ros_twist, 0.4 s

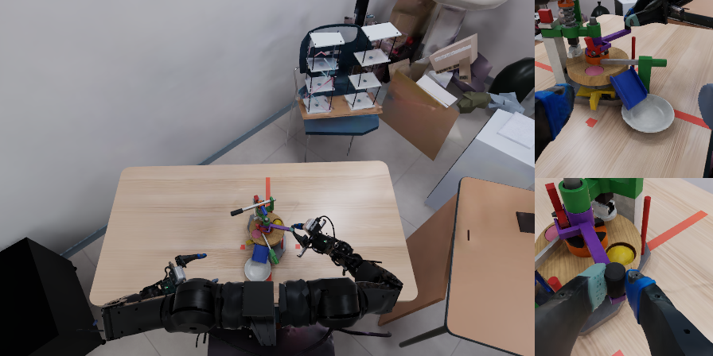R 313 -98 137, 60 73 -32, 77 -63 -1, 14. L 164 184 187, 47 -88 -4, -88 -47 -1, 83. Camera -131 -18 1224, 52 1 -86, -2 -100 -2

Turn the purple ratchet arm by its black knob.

right_twist: {linear: {x: 0.092, y: 0.005, z: -0.001}, angular: {x: -0.01, y: -0.01, z: -0.01}}
right_gripper: {position: 0.000}
left_twist: {linear: {x: 0.000, y: 0.000, z: 0.000}, angular: {x: 0.00, y: 0.00, z: 0.00}}
left_gripper: {position: 0.084}
